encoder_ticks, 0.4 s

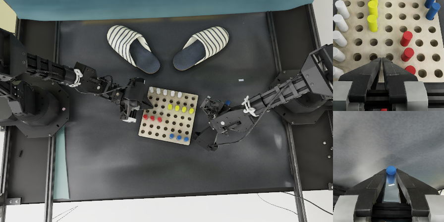R joints 19 16 29 -17 71 -26, -33 -193 34, 39 -30 -87, 60 80 -1, 11. L joints 6 10 53 38 -24 -22, -13 75 36, -18 -72 -67, -97 24 1, 0. Camera -219 23 875, 22 -1 -98, -5 -100 0
2264,2235,2374,1858,2850,1758,11,2113,2159,2656,2478,1776,1799,0

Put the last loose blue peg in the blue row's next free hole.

2105,2026,2399,2140,2668,1616,0,2109,2168,2659,2446,1771,1833,0
